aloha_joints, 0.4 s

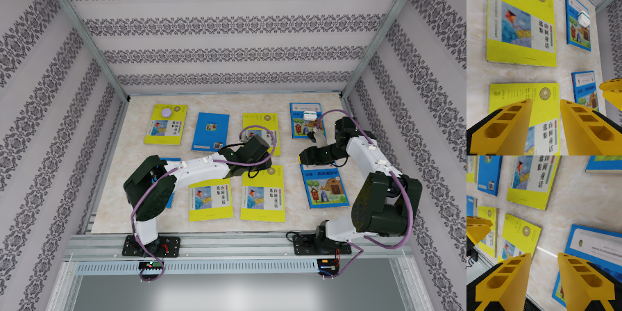R joints -11 87 59 -54 -33 -20, 293 -271 105, 22 50 -84, 25 -86 -45, 38. L joints -54 109 77 -16 -6 -56, 294 -103 99, 45 -48 -76, -9 -86 50, 39. Camera -102 2 848, 49 1 -87, -1 -100 -1
[-0.942, 1.902, 1.341, -0.282, -0.112, -0.977, 0.41, -0.197, 1.515, 1.038, -0.943, -0.569, -0.342, 0.41]

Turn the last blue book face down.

[-1.056, 2.378, 2.020, -0.486, -0.303, -1.135, 0.41, -0.523, 1.875, 1.434, -1.327, -0.503, -0.864, 0.40]
